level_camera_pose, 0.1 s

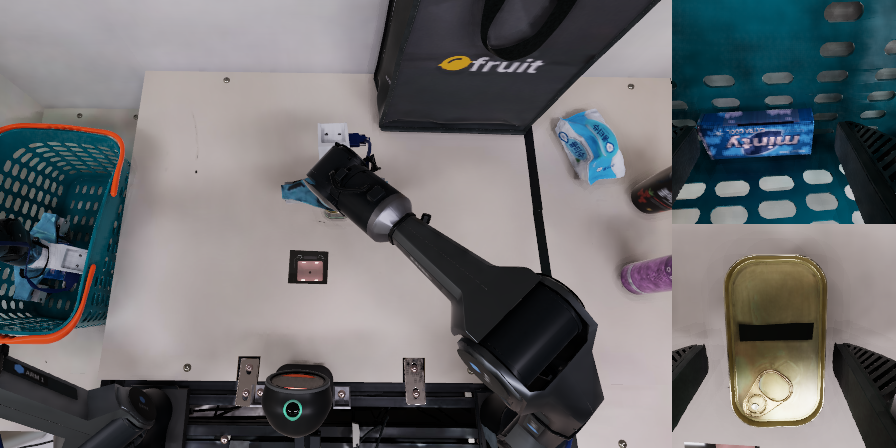R 5 673 236, -1 97 25, 100 0 4, 85. L -577 827 141, -26 96 1, -13 -3 -99, 92. Camera 860, 1 96 26, 100 -1 0
R501668309499597525600500504085 L356707285474596501487497401092

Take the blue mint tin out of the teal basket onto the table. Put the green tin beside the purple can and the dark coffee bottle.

R502672311498596527600501504087 L354709287472596502488499401093
